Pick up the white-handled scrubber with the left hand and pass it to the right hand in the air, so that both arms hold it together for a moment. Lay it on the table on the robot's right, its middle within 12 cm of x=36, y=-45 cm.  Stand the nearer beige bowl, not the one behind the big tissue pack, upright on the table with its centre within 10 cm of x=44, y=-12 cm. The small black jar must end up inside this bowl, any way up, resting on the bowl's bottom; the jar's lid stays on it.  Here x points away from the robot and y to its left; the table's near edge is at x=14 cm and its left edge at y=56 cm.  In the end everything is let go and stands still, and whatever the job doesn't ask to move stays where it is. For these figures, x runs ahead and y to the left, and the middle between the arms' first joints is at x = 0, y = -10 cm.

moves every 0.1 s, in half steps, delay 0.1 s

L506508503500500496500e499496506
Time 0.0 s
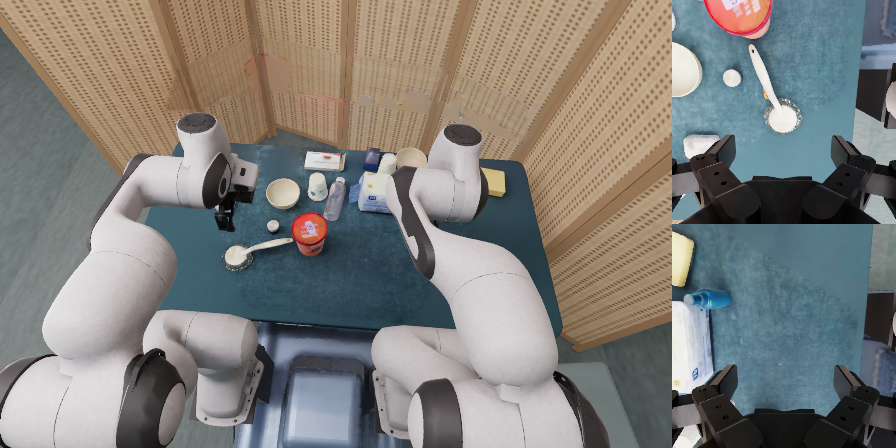C559 R559707373500600502492502400085e551624254 L436708378499600501492501400085e427624259

L523530514499500486500e492488525
L545560528500500472500e484478552
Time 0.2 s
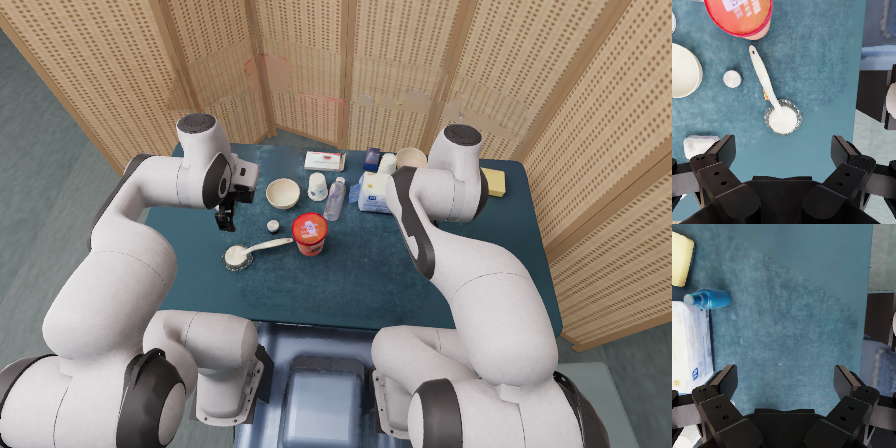C559 R559707373500600502492502400085e551624254 L437709379502600501492501400085e426624261

L556586539499496462500e479470578
L554602542498488458500e480470594
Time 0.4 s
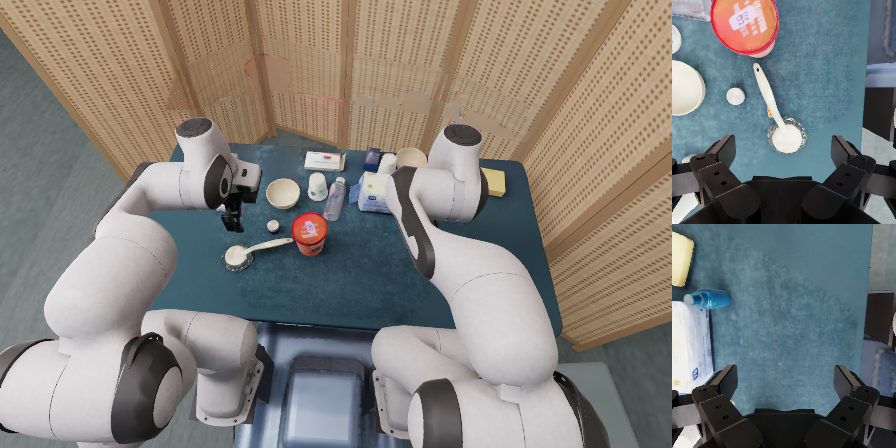C559 R559707373500600502492502400085e551624254 L442716382513599501493501400085e425621266

L538610539501480462500e485472604
L515618533502472472500e491480607
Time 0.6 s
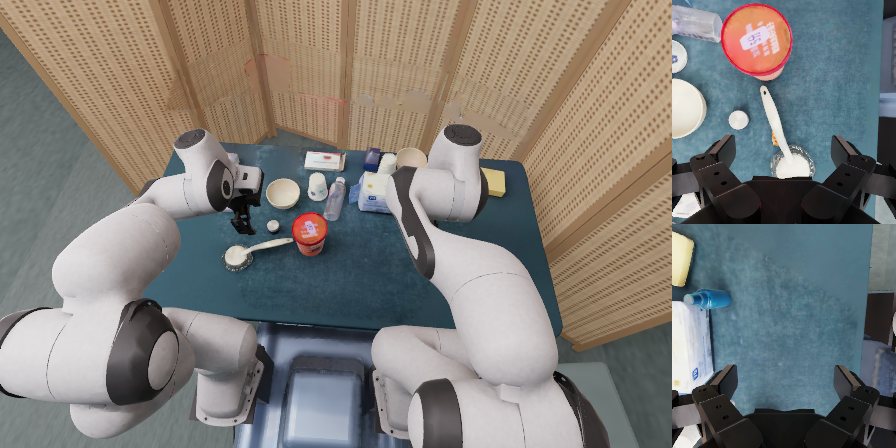C559 R559707373500600502492502400085e551624254 L446724385524597500497501400085e423619273

L488622519501468484500e499486604
L466616507499468494500e505492600
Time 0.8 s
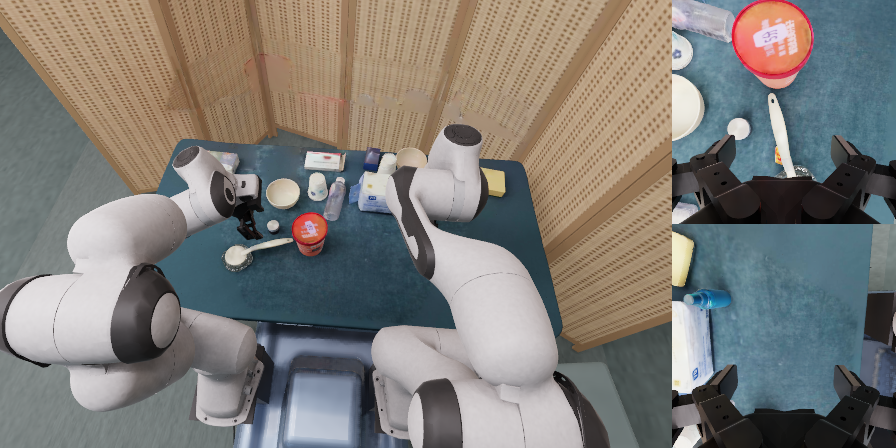C559 R559707373500600502492502400085e551624254 L447739388535594504510501401085e423617287

L452602498498470500500e509498586
L453576490498476504500e510502563
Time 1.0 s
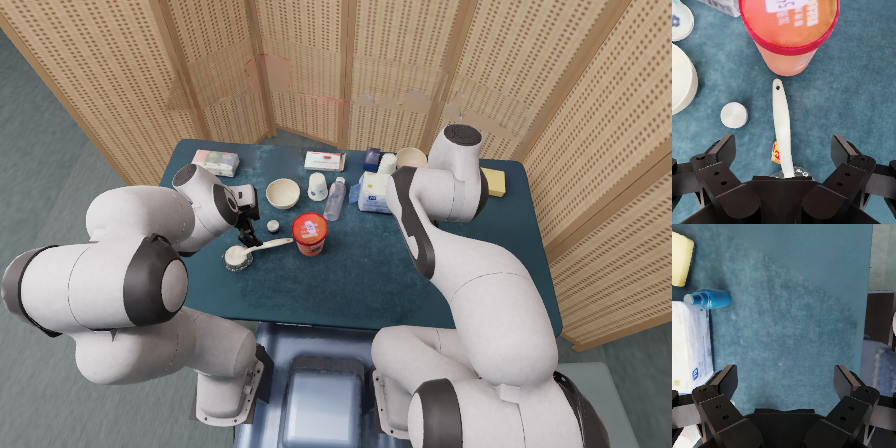C559 R559707373500600502492502400085e551624254 L443751388535593508522500402085e423616296

L469544491500486504500e507502538
L490514497500494502500e501500512
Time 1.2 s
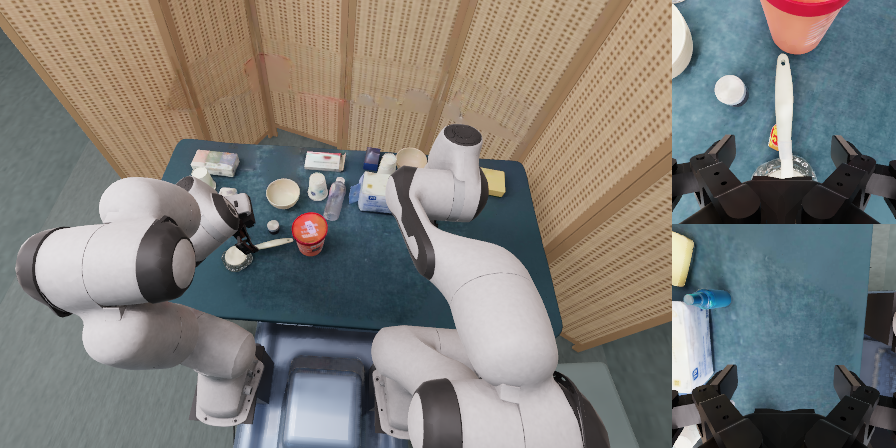C559 R559707373500600502492502400085e551624254 L438758387533594510530500404085e424616302

hold
hold
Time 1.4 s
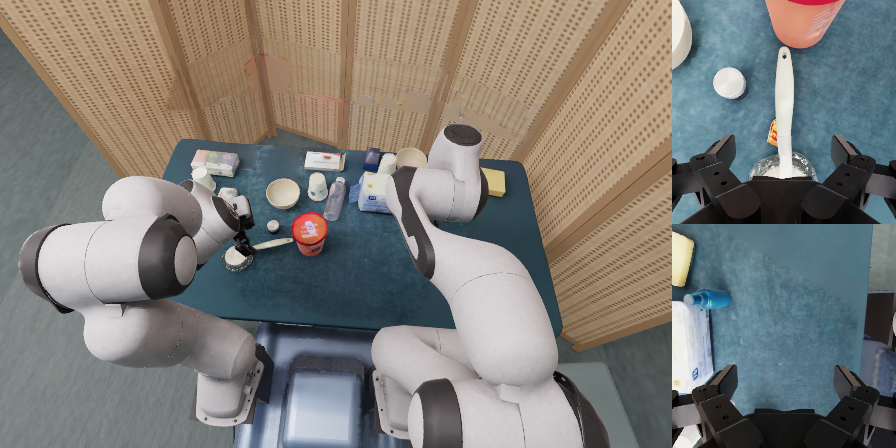C559 R559707373500600502492502400085e551624254 L437759387533594511531500405085e424616303

hold
hold
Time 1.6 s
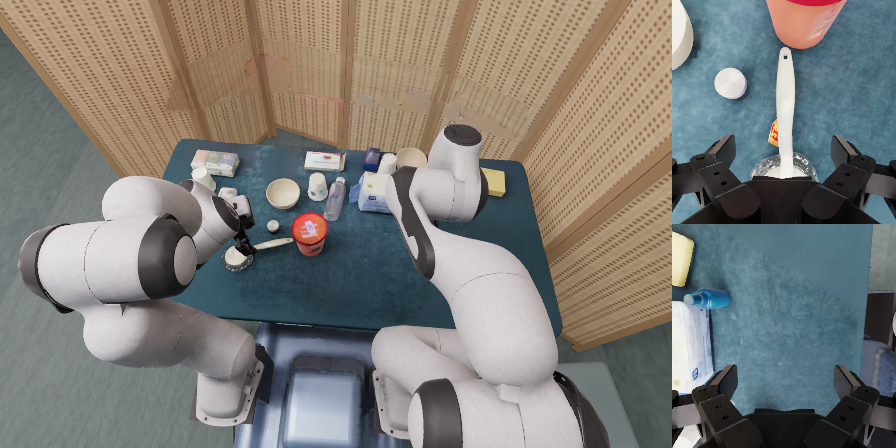C559 R559707373500600502492502400085e551624254 L437759387532594510531500405085e424616303

hold
L506518501500500500470
L512534503500500500470
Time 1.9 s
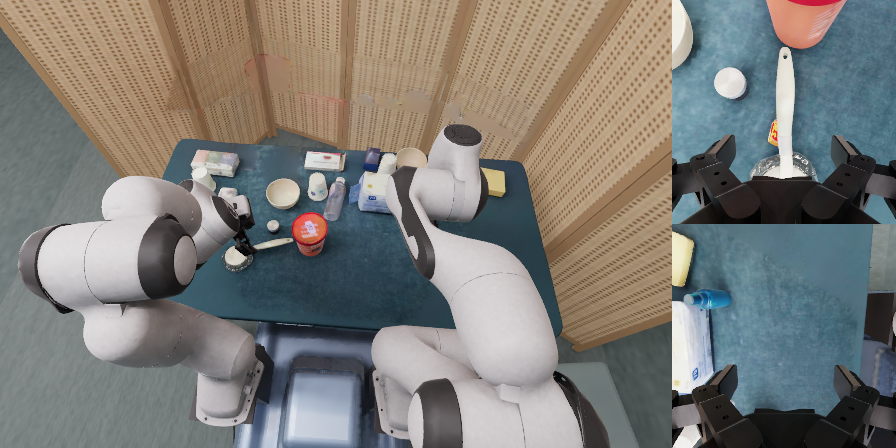C559 R559707373500600502492502400085e551624254 L438760387533594510531500405083e425616304

L514542505500500502473
L513534507502500502482
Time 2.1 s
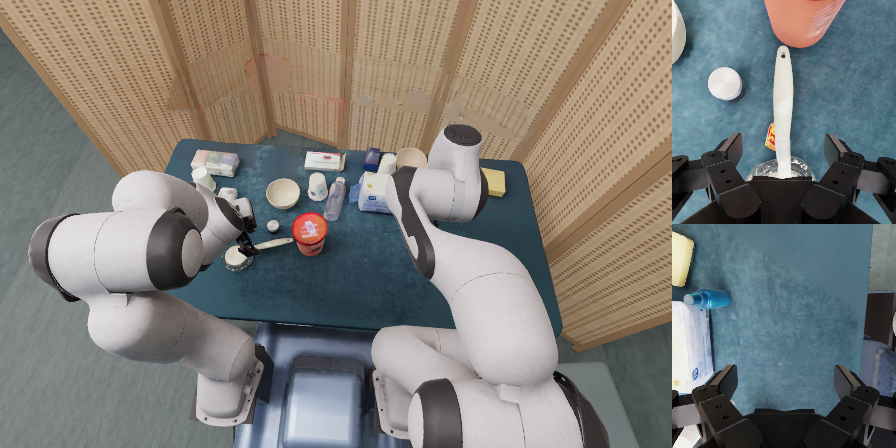C559 R559707373500600502492502400085e551624254 L439764387532594510531499405069e426617308

L509522507502500500490
L506520503
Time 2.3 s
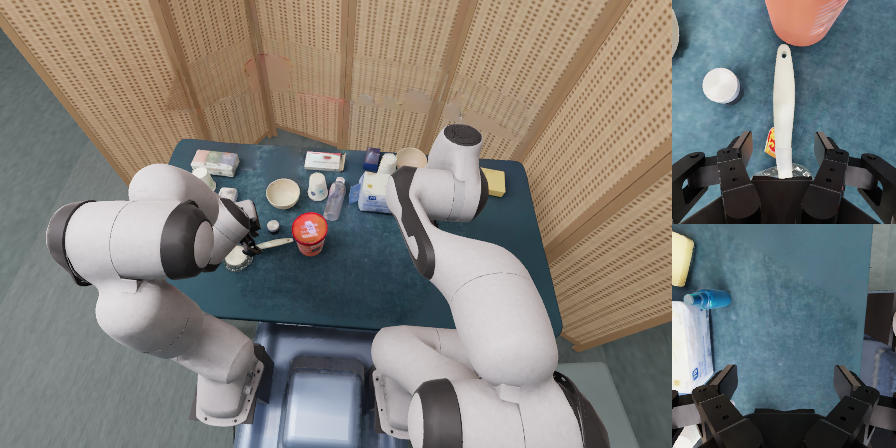C559 R559707373500600502492502400085e551624254 L440766387532594510531500405056e429617313

L504518504
L506514503
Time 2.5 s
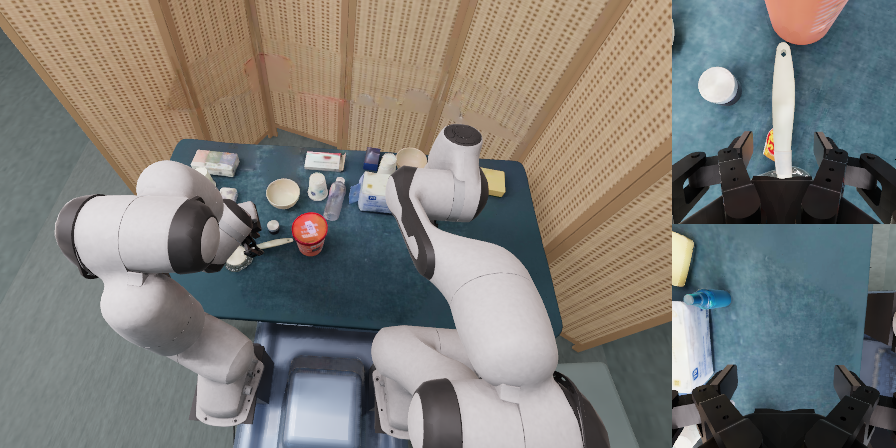C559 R559707373500600502492502400085e551624254 L441768387532594510531499405055e430618315

L504514502
L504514502
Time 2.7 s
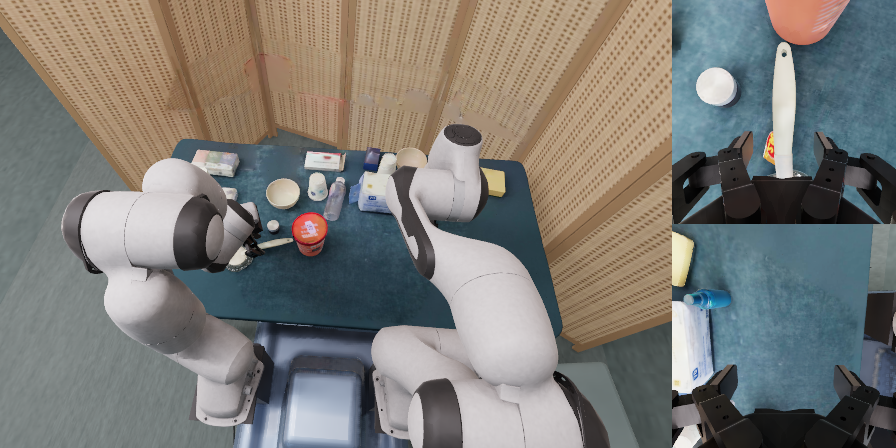C559 R559707373500600502492502400085e551624254 L441770388532594510531500405055e432619317

L504516504
L504516502
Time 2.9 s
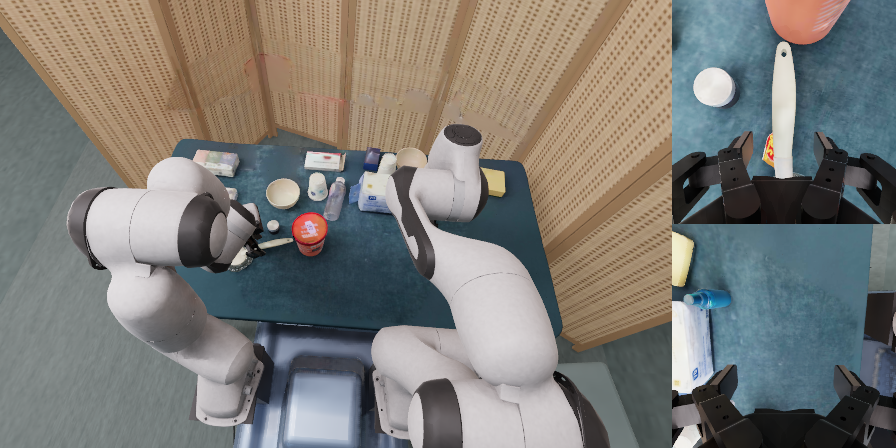C559 R559707373500600502492502400085e551624254 L442771388532594510531500405055e433619319

L504510502502500500460
L502506502502500500460
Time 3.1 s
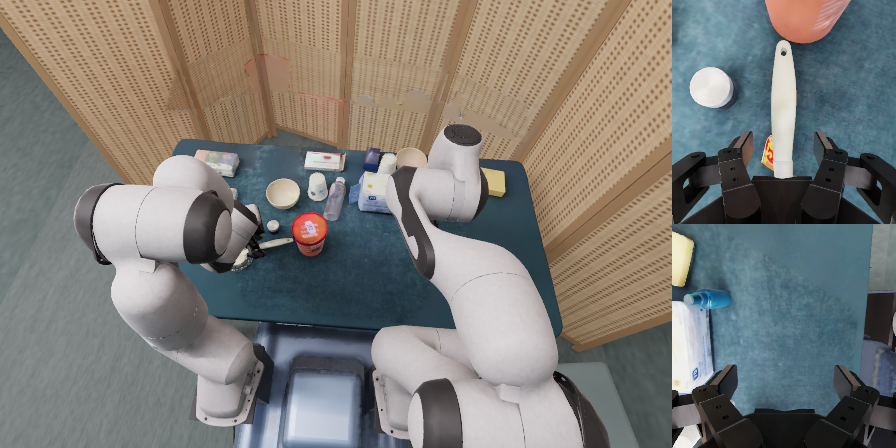C559 R559707373500600502492502400085e551624254 L442772388532594510531500405053e434620321

L500502500500500500460
L500502500500500500460
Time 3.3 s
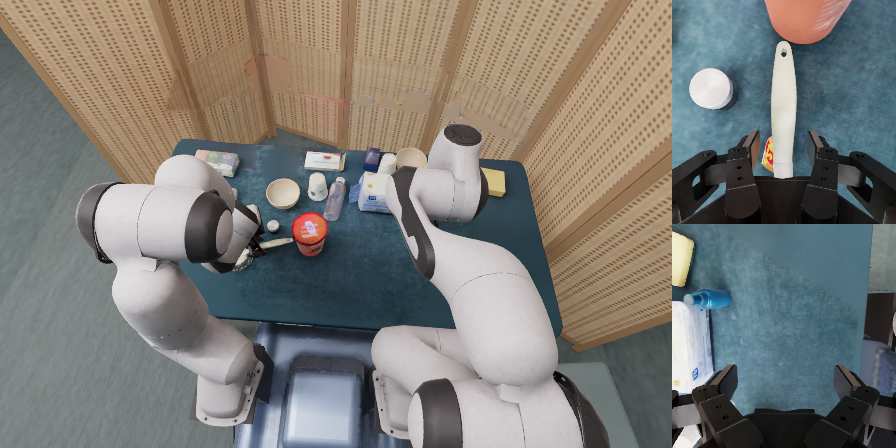C559 R559707373500600502492502400085e551624254 L442772388533594511531500405043e434620321

L500502500500500500465
L500502500500500500474
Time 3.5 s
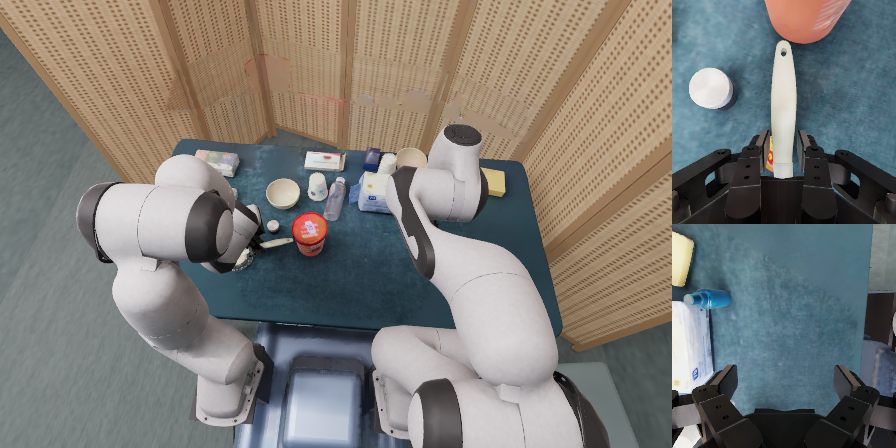C559 R559707373500600502492502400085e551624254 L442773388533594511531500405022e434620321

L500502500500500500482
L500502500500500500487
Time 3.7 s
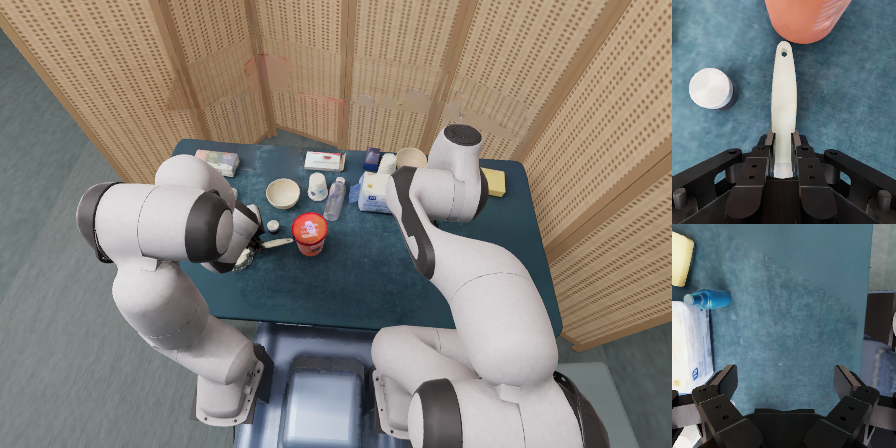C559 R559707373500600502492502400085e551624254 L442773388533594511531500405013e434620321

L500502500500500500487
L495482488500500500487
L490464479
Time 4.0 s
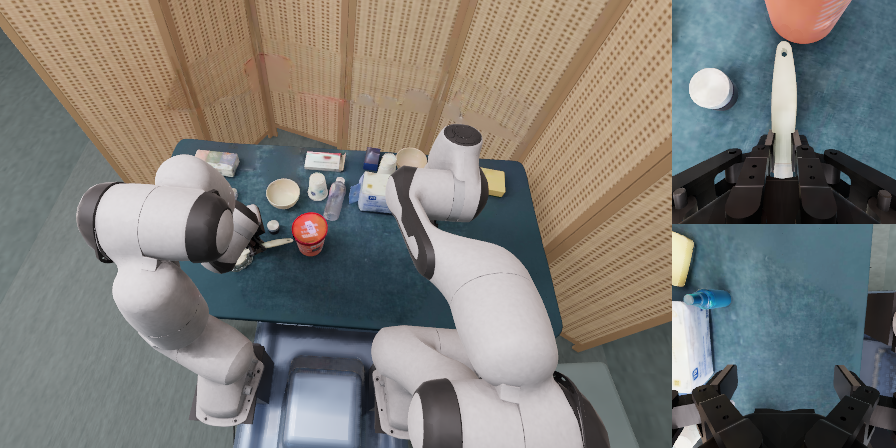C559 R559707373500600502492502400085e551624254 L442772388533594510531500405013e433619320

L485442465
L482434459
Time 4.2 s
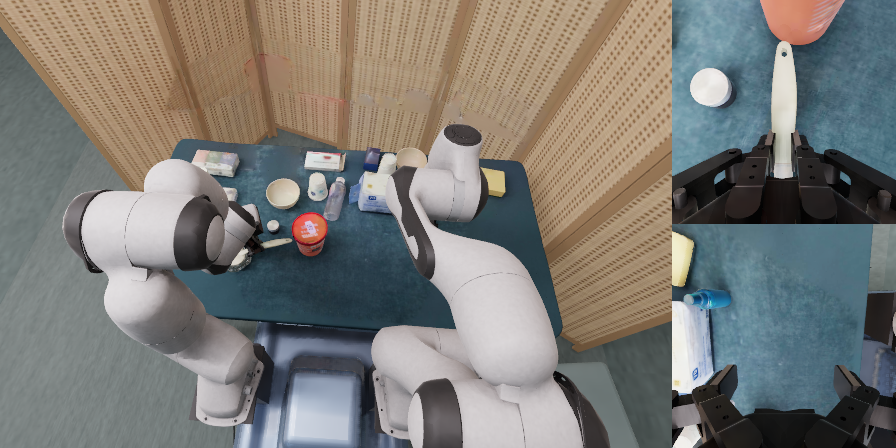C559 R559707373500600502492502400085e551624254 L441768386533594510531500405013e430618314

L484438459
L491436461
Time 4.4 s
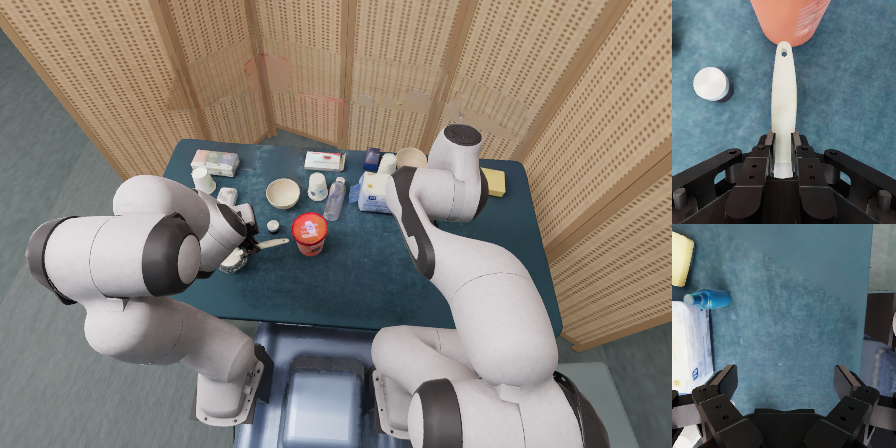C559 R559707373500600502492502400085e551624254 L440763383533594511531500405013e425616305

L497436462
L499434462
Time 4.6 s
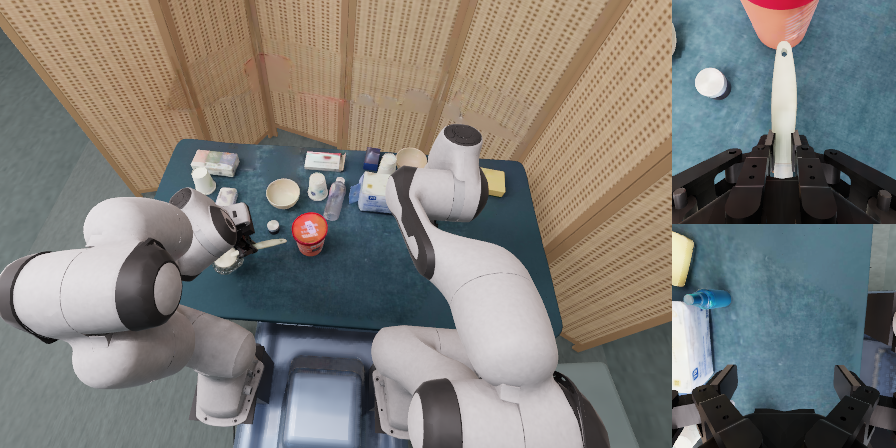C559 R559707373500600502492502400085e551624254 L439757379533594511531500405013e421616293

L498462476
L519470482
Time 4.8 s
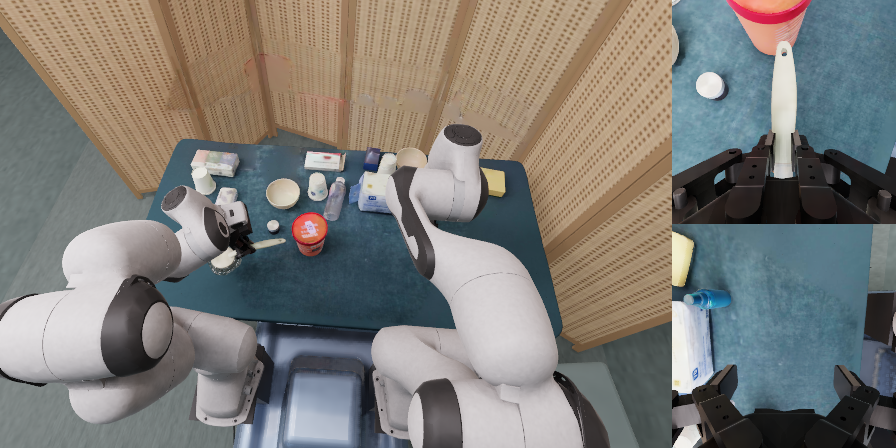C559 R559707373500600502492502400085e551624254 L439749375533594511531500405013e421618278

L543468484
L541464486
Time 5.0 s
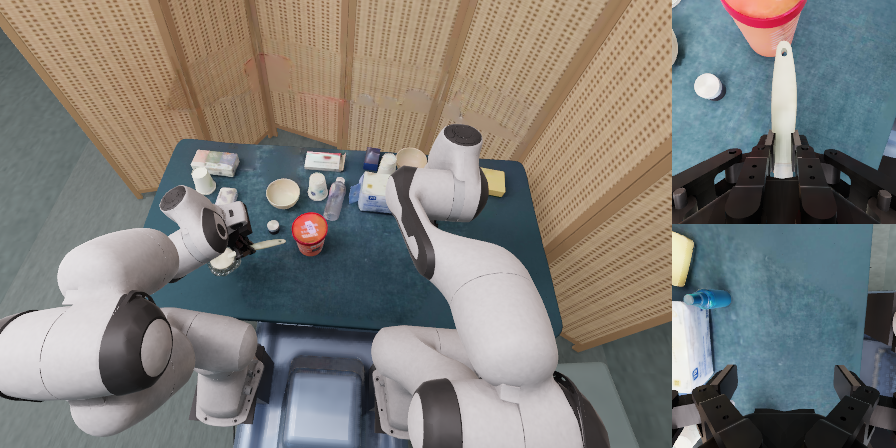C559 R559707373500600502492502400085e551624254 L441747374533594510531500405013e421620272

L539474491
L548488496e511504489
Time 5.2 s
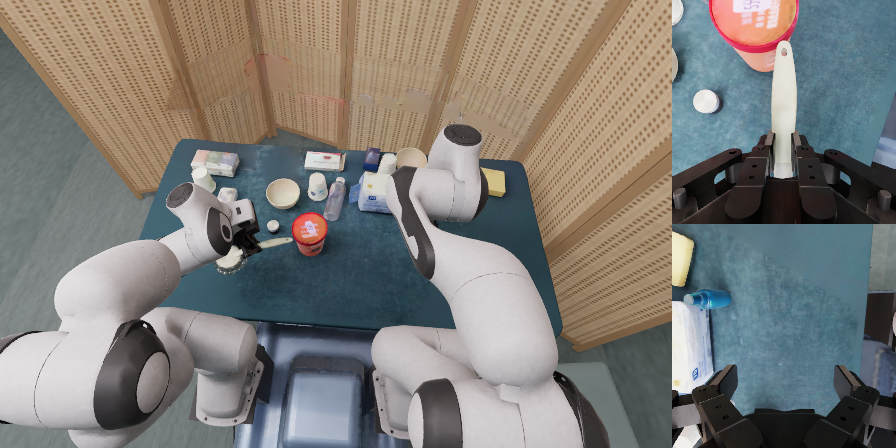C559 R559707373500600502492502400085e551624254 L446743372533594511531500405013e421621267

R474508504499494506470 L570484502e510500497
R449516508499486512470 L571482506
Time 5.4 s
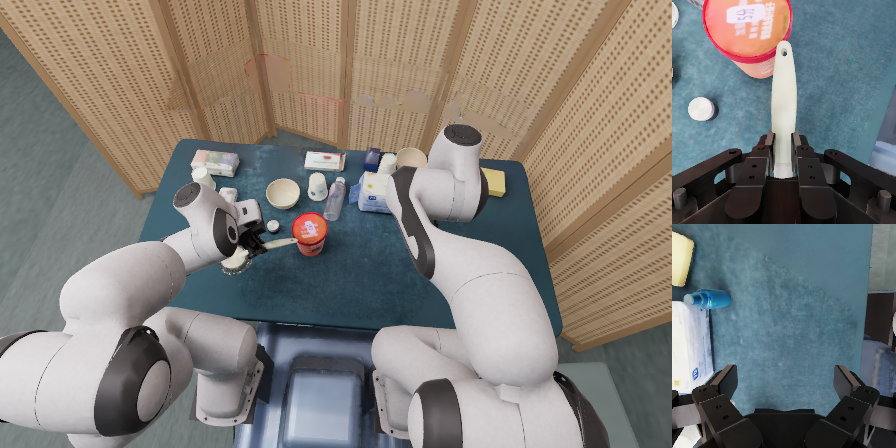C559 R558708373499600502492502400083e552623254 L451742372533594510531500405013e422622266

R433524512497484514473 L565486504
R437526514497484514483 L567490504
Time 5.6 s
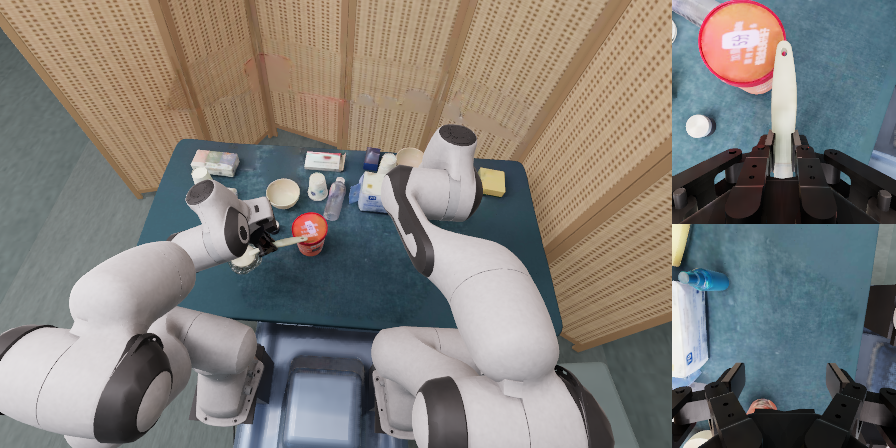C559 R552709374495600501498501400067e553623256 L458740372533594510531500405013e422621266

R437524514497484514493 L569490504
R435520516497484516500 L567488506
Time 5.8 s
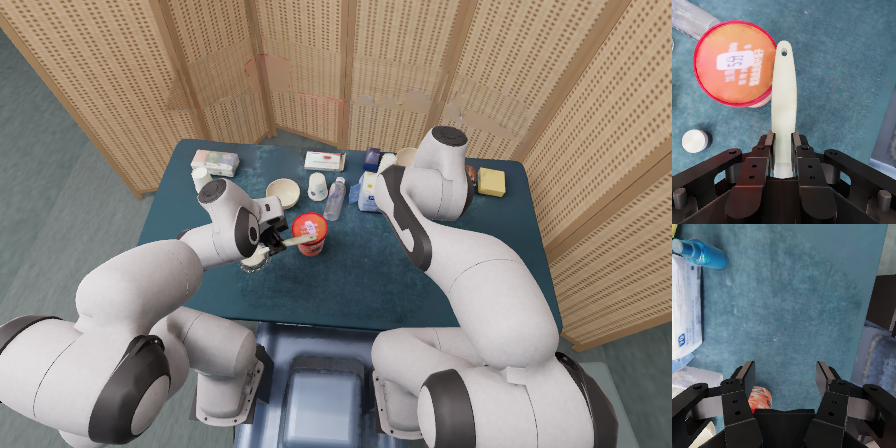C559 R545712375490599499504499400054e555621259 L465739373533594510531500405013e422621268

R435520514497484514500 L565488506
R437520514497484514500 L567488506
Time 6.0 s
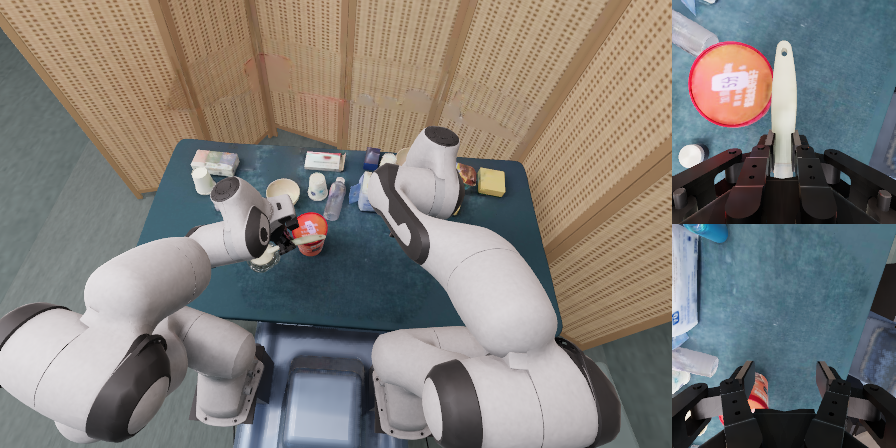C559 R539714376485599497510499401055e556620262 L472737373533594510531500405013e423620270

R441520513499486514500 L563490505
R445518513499486514500 L557490505
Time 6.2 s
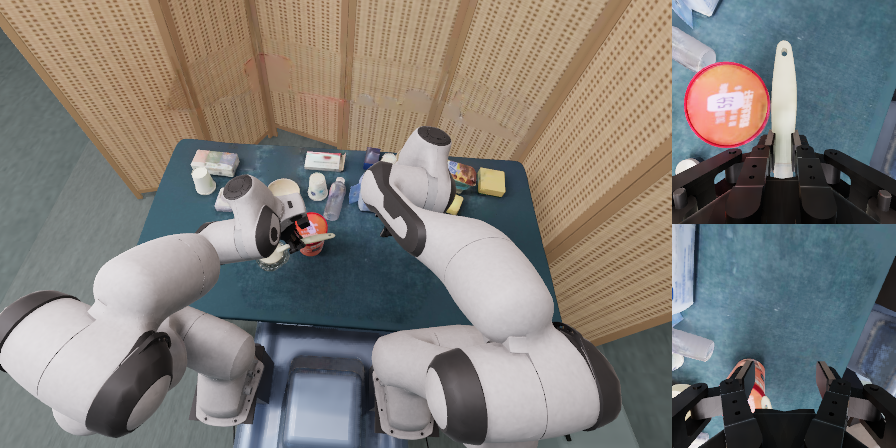C559 R532716377480598496516499401055e557619266 L479736374533594510531500405013e424619272

R457516512499488512500 L545492504
R461514509497490510500 L539492505e519496508
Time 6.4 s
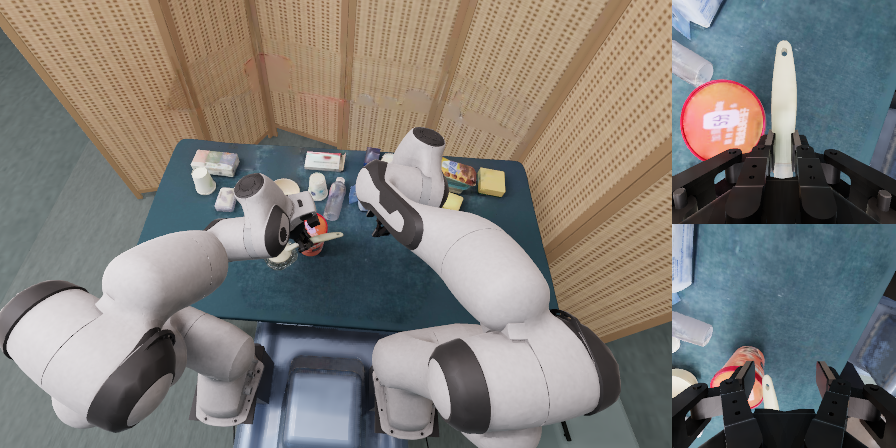C559 R527718378476597494521499402055e557618269 L484735374533594510531500405013e425619274

R469510509499492508500 L532494503e518498504
R473508508499494506500 L528494504
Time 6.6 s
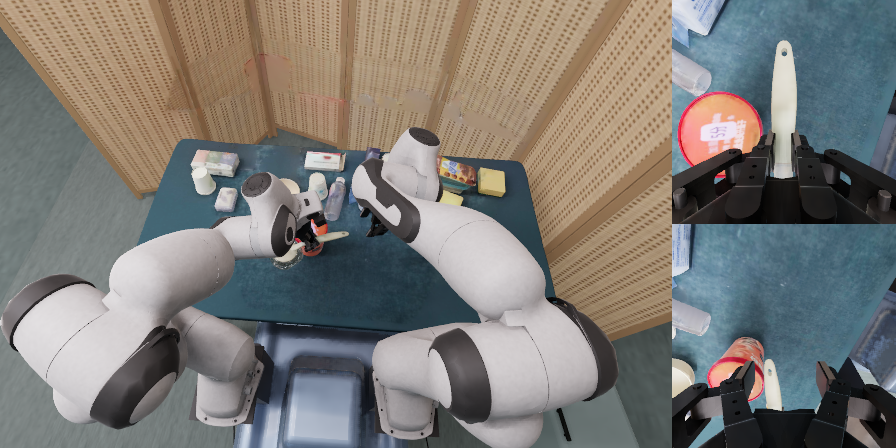C559 R523719379473596492524499403055e558617272 L488734374533594510531500405013e426618275

R476506506500494504500 L522496502
R480508506500494504500 L518496502
